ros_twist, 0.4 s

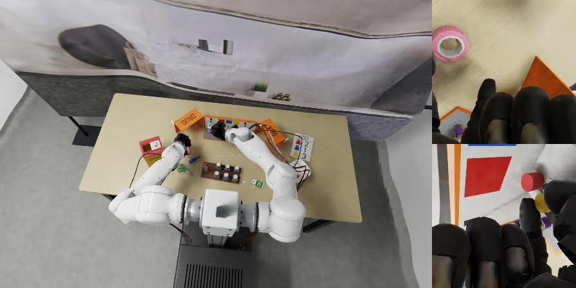R 587 40 72, 57 -16 -81, -35 -93 -6, 13, tips -32 -152 183, -17 -167 181, -25 -129 97, -21 -133 86, 2 -125 79. L 448 245 64, 0 1 -100, 100 10 0, 54, tips -51 116 202, -27 178 201, -20 121 109, -9 124 99, 0 122 84. Camera -181 10 1372, 46 3 -89, 10 -100 1

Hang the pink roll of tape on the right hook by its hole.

right_twist: {linear: {x: -0.009, y: 0.001, z: 0.000}, angular: {x: -0.01, y: 0.00, z: 0.00}}
right_gripper: {position: 0.000}
right_thumb: {thumb_x: 0.000, thumb_y: 0.000, thumb_z: 0.000}
right_index: {index_x: 0.000, index_y: 0.000, index_z: 0.000}
right_middle: {middle_x: 0.000, middle_y: 0.000, middle_z: 0.000}
right_ring: {ring_x: 0.000, ring_y: 0.000, ring_z: 0.000}
right_little: {little_x: 0.000, little_y: 0.000, little_z: 0.000}
left_twist: {linear: {x: -0.001, y: -0.003, z: -0.021}, angular: {x: 0.00, y: 0.00, z: 0.00}}
left_gripper: {position: 0.056}
left_thumb: {thumb_x: 0.000, thumb_y: 0.000, thumb_z: 0.000}
left_index: {index_x: 0.000, index_y: 0.000, index_z: 0.000}
left_middle: {middle_x: 0.000, middle_y: 0.000, middle_z: 0.000}
left_ring: {ring_x: 0.000, ring_y: 0.000, ring_z: 0.000}
left_little: {little_x: 0.000, little_y: 0.000, little_z: 0.000}
